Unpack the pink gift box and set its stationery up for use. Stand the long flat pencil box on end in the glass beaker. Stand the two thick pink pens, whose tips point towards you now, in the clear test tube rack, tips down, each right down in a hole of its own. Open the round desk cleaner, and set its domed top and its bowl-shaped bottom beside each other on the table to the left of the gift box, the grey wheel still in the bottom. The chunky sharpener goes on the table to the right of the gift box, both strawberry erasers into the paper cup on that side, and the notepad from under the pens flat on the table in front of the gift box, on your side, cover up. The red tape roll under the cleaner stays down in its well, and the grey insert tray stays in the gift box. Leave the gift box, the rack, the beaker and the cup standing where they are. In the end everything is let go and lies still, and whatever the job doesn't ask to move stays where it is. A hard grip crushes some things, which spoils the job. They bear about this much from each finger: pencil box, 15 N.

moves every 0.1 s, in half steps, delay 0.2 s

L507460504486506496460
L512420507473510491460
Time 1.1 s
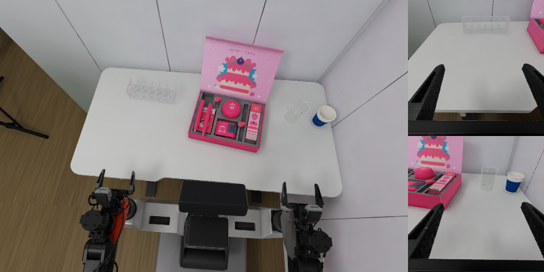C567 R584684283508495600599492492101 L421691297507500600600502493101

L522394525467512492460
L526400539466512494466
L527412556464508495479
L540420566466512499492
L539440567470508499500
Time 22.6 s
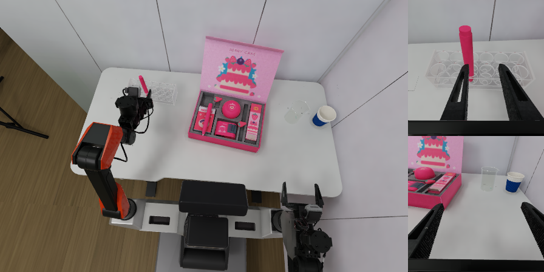C567 R584684283508495600599492492101 L439689383512523597599501488036

L559488467482504503500
L570484465482506503500
L569480466482506503500
L571484466480506502500
L570484467482504503500
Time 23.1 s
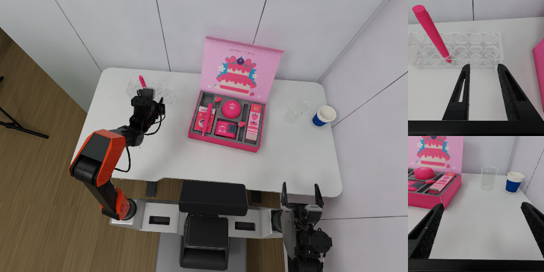C567 R584684283508495600599492492101 L453689374513541590599501485035

L570486467482506503500
L572490468480506502500
L569492469482504503500
L571498470481504505500
L572500468479506504500
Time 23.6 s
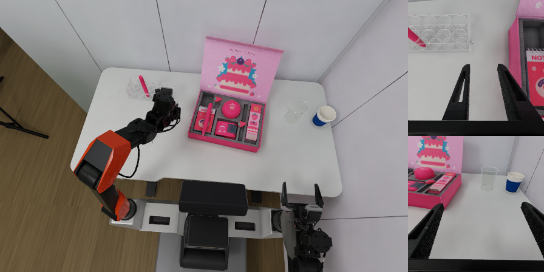C567 R584684283508495600599492492101 L469688365514557581598501483035

L570500472479506504500
L571504474479504504500
L573506475479504504500
L572508477479506504500
L567512481480504502500
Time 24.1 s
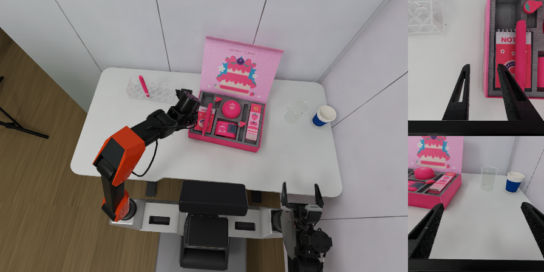C567 R584684283508495600599492492101 L485689357513573567598501480035

L561516487483504501500
L550516490485504503500
L541512494487502502500
L533506496493502500500
L520510502
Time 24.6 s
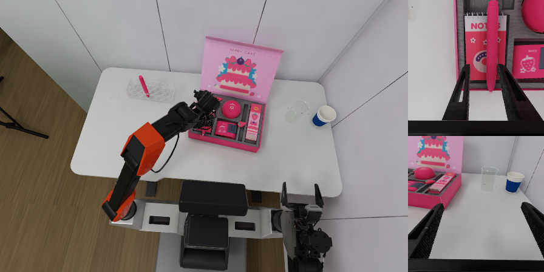C567 R584684283508495600599492492101 L499693353512584554597500477035

L509512508
L504512509
L500514507
L500514507
L499514509
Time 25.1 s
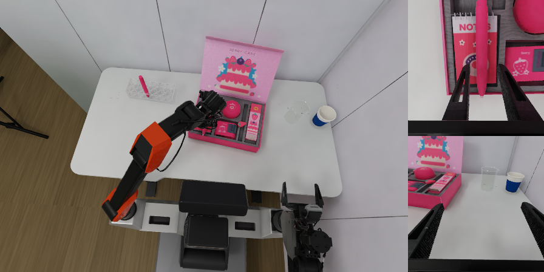C567 R584684283508495600599492492101 L503696353513585552597500476035

L498512511
L496508507
L497502505
L498498503
L498498503
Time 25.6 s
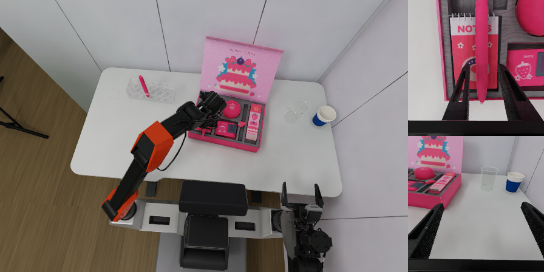C567 R584684283508495600599492492101 L503698354513585552597500476035

hold
L496498502
hold
hold
hold
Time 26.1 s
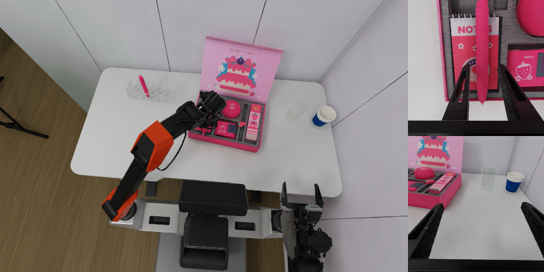C567 R584684283508495600599492492101 L503698355513585552597500476035

hold
L502512508
L505526515
L504534516
L501538514
L502528513
L501522510
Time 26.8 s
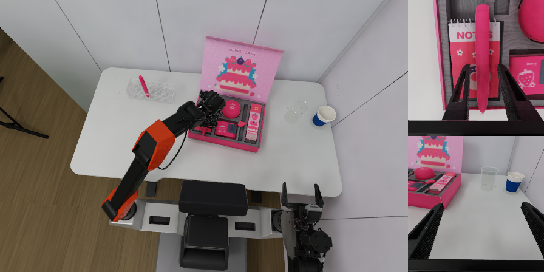C567 R584684283508495600599492492101 L504702357513584552597499476035

L501514505
L501510503
L500506500499498502474
L500504500499498502474
L502502501500500500487
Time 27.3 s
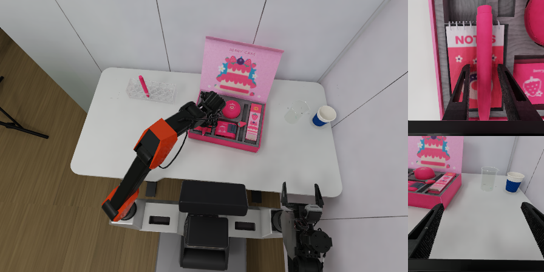C567 R584684283508495600599492492101 L504705359513585552597500476029

L502502501500500500491
L500502500500500500491
L500502500500500500491
L498490499
L500480500
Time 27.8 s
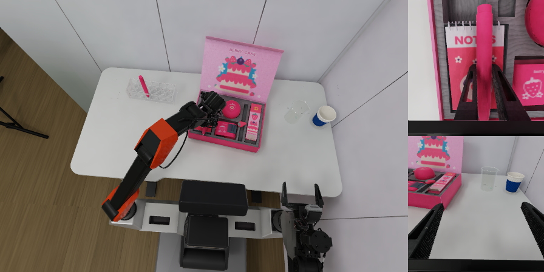C567 R584684283508495600599492492101 L504706359513585551597500476019

L502462501
L503452502
L502466504
L502486504
hold
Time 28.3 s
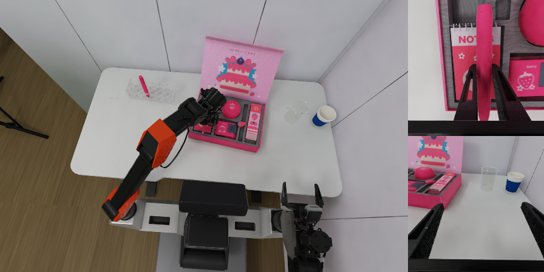C567 R584684283508495600599492492101 L504699359512585551597500476019

hold
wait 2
L473498486
L448498469
L441490465
L443486466
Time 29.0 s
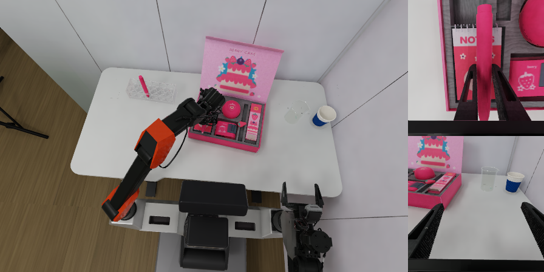C567 R584684283508495600599492492101 L502700358512585551597500477019

L440498464
L439504462
L441506463
L439508462
L438510463
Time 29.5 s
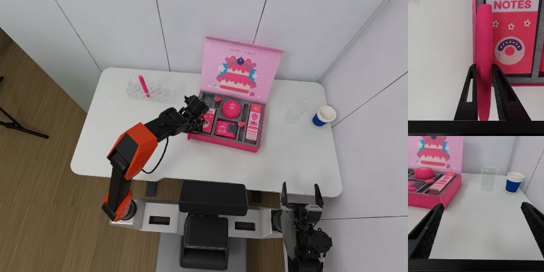C567 R584684283508495600599492492101 L487700350512585551597500477019

L440514464
L440518464
L442520464
L443524466
L445530467
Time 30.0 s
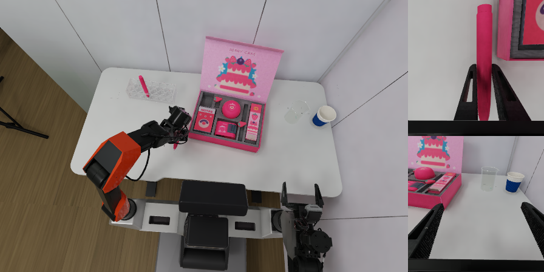C567 R584684283508495600599492492101 L473705341512585551597500477019

L448528469
L456530472
L465528477
L470526480
L476520486
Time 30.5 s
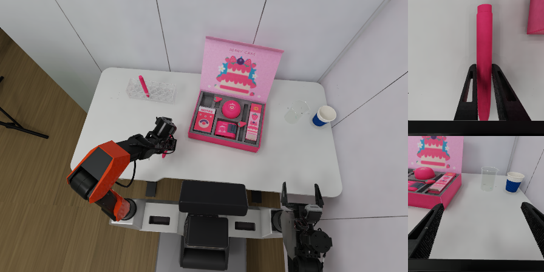C567 R584684283508495600599492492101 L461713334512585551597500477019

L485518491
L491516495
L495514497
L497514498
L495514497
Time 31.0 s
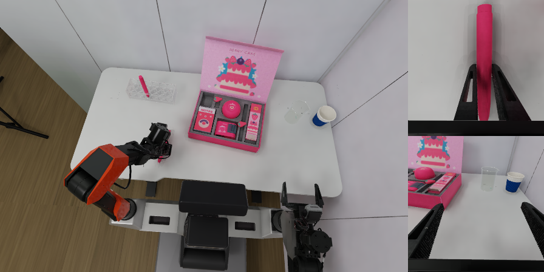C567 R584684283508495600599492492101 L456718331512585551597500477019

L496516495
L496516495
L497510498
hold
hold
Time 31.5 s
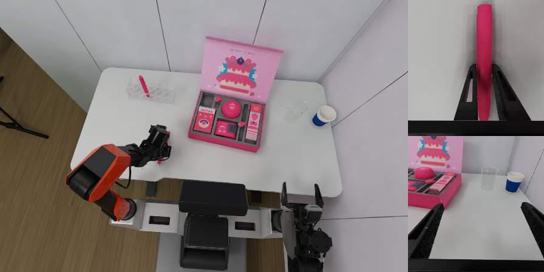C567 R584684283508495600599492492101 L455721331512585552597500477019

hold
hold
L500502500499500502514
L500502500499500502514
L503500499500500500510
hold
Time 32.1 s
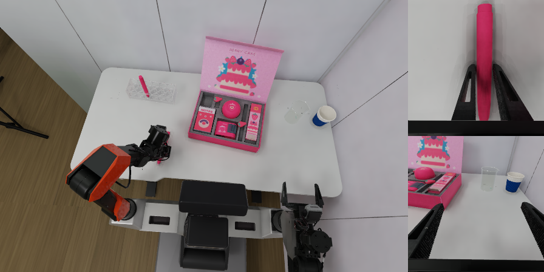C567 R584684283508495600599492492101 L455721331512585551597500477026

hold
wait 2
L502496508485500503500
L504494516470500508500
L506492529467498508500
L506496529465498507500
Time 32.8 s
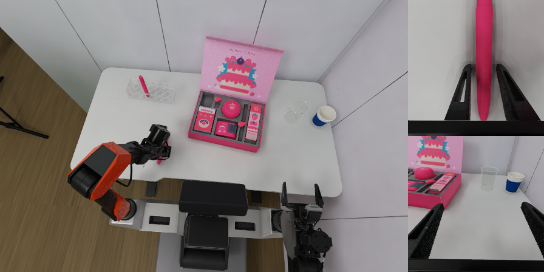C567 R584684283508495600599492492101 L455721330511589544597500476032

L504498528465498507500
L505500531464498509500
L505502531464498509500
L505504531465498507500
L504506528465500507500
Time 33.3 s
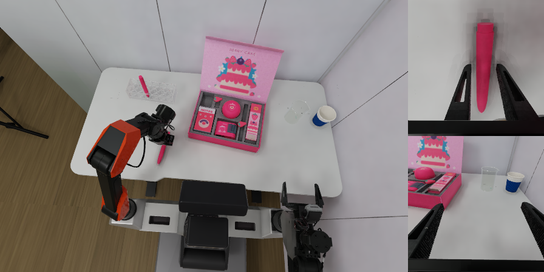C567 R584684283508495600599492492101 L457720336503599514597500477032

L506508529464500509500
L504508521481498505500
L502506513
L499498502500500500477
L499498502500500500477
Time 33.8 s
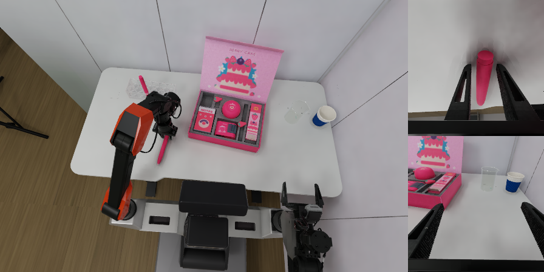C567 R584684283508495600599492492101 L458722341497599489597501477032

L499498502500500500488
L500498500500500500491
L499498502500500500491
L499500502500500500491
L500490500
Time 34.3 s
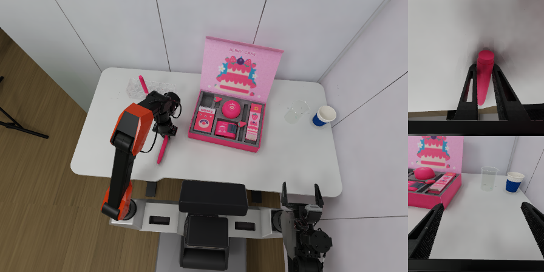C567 R584684283508495600599492492101 L458721341497599489597501477018

L500480500
L499464502
L501452503
L502466504
L502486504
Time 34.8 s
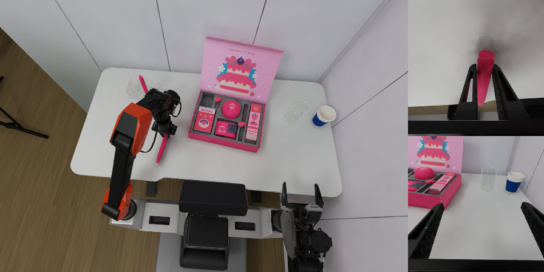C567 R584684283508495600599492492101 L457717340496599488597501477018

hold
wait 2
L497482517516500496490
L496462535531500491490
L492446542539500488490
L491446543541500489490
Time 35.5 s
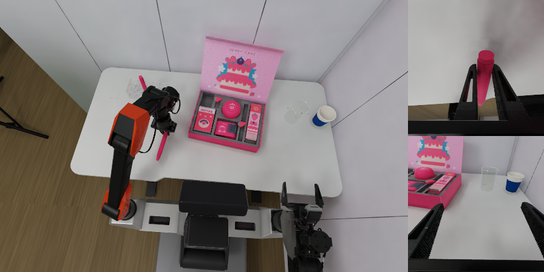C567 R584684283508495600599492492101 L458712343499600495597500477018

L493452540538500490490
L493452540538500490490
L492452542538500490490
L490450541538500490490
L490452541538498490490
